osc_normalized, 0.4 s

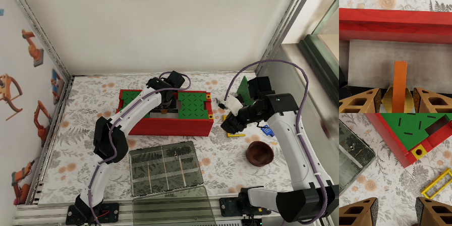R 265 -226 236, 30 37 -88, 77 -64 -1, 38. L 427 10 129, 41 2 -91, -1 -100 -3, 34. Camera -102 16 879, 54 -3 -84, -5 -100 1

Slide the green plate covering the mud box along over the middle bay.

[0.000, 0.000, 0.000, 0.000, 0.000, 0.000, 0.15, 0.000, 0.011, 0.086, 0.003, 0.004, 0.000, 0.27]
